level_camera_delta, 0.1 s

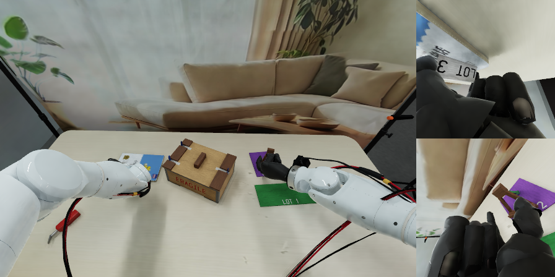R 246 592 492, 26 54 80, 95 2 -32, 55, tips -20 -119 200, -17 -185 197, -20 -127 109, -5 -129 101, 11 -125 93. L -395 685 494, 1 83 55, -100 -2 4, 67, tips -45 90 193, -40 170 192, -33 122 110, -15 126 104, -3 128 97. Camera 704, -1 70 72, 100 1 0

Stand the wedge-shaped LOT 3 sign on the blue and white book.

R500500500500500500503t501499500i501501500r500500500l500500500 L500500500500500500486i500500500m500500500
